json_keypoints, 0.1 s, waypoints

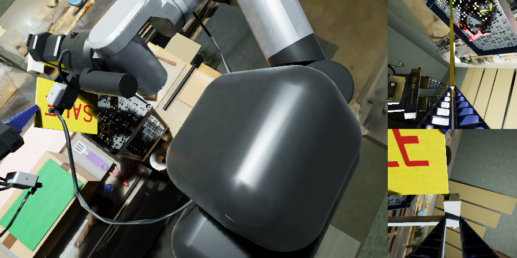R 531 -19 493, 84 26 -49, 41 29 86, 24. L 471 88 483, 11 -80 -59, 72 47 -50, 5. Camera 113 25 950, 10 -16 -98, -86 -51 0
{"right": {"points": [431.2, -50.0, 550.9, 522.4, -25.3, 473.8, 540.5, -12.8, 511.5]}, "left": {"points": [458.1, 183.8, 554.1, 480.5, 94.0, 476.8, 462.5, 82.2, 489.2]}}

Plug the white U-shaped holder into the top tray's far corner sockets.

{"right": {"points": [430.5, -49.4, 550.5, 527.0, -21.2, 484.2, 535.2, -15.5, 501.5]}, "left": {"points": [462.6, 177.5, 554.2, 483.3, 86.5, 478.1, 468.8, 77.0, 488.2]}}
